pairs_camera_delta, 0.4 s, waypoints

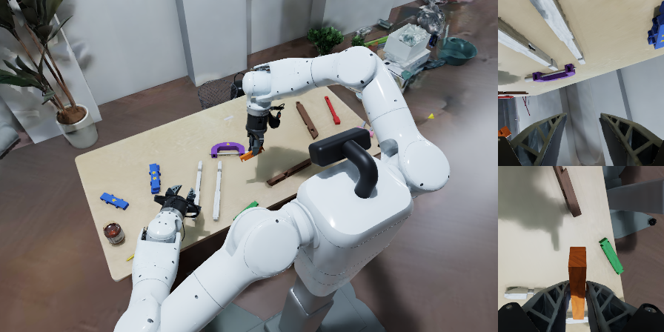R 11 -51 1216, -8 83 56, 22 56 -80, 12. L -212 73 1164, 12 -50 86, -97 -25 -1, 30. Camera 1099, 0 -62 -78

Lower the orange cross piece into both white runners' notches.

R: position x=-128 y=+29 z=+85 rotation rx=+10.4 ry=-5.8 rz=+20.2 grip=-12 | L: position x=-8 y=-54 z=+77 rotation rx=-10.2 ry=+12.0 rz=-18.2 grip=+1
